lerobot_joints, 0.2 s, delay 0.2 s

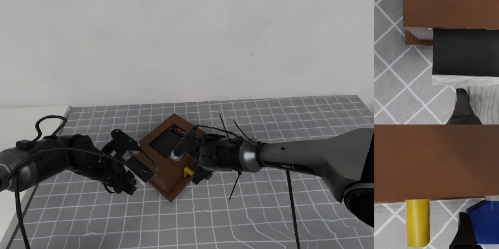R joints 51 117 -74 -35 38 25, 334 -6 54, 42 0 -91, 71 -62 33, 39. L joints -14 86 -39 -12 35 34, 264 212 96, 22 -18 -96, -66 -75 -1, 34. Camera 11 38 597, 66 2 -75, 0 -100 -3
{"right_j1.pos": 51.5, "right_j2.pos": 117.5, "right_j3.pos": -74.0, "right_j4.pos": -34.6, "right_j5.pos": 38.0, "right_j6.pos": 25.2, "right_grip.pos": 40, "left_j1.pos": -13.5, "left_j2.pos": 85.7, "left_j3.pos": -39.5, "left_j4.pos": -11.7, "left_j5.pos": 35.1, "left_j6.pos": 33.6, "left_grip.pos": 34}

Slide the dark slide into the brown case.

{"right_j1.pos": 51.5, "right_j2.pos": 117.5, "right_j3.pos": -74.0, "right_j4.pos": -34.6, "right_j5.pos": 38.0, "right_j6.pos": 25.2, "right_grip.pos": 0, "left_j1.pos": -11.5, "left_j2.pos": 83.4, "left_j3.pos": -37.0, "left_j4.pos": -12.1, "left_j5.pos": 35.7, "left_j6.pos": 35.5, "left_grip.pos": 32}
